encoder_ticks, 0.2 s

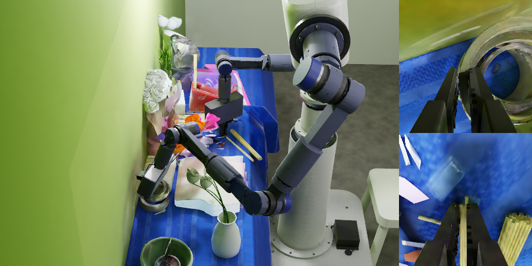R joints -97 100 75 -110 -13 94 63, 267 -171 13, 0 2 -100, -79 -61 -1, 5. L joints 49 78 -37 -84 -20 77 -32, 501 245 71, 32 -10 -94, -31 -95 0, 7. Camera 221 1793 1552, 5 -78 -62, -100 -7 0
945,3185,2896,801,1899,3115,2766,5,2602,2936,1624,1092,1820,2921,1684,7

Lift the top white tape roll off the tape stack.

945,3186,2894,782,1895,3133,2765,2,2599,2935,1620,1080,1817,2935,1683,0
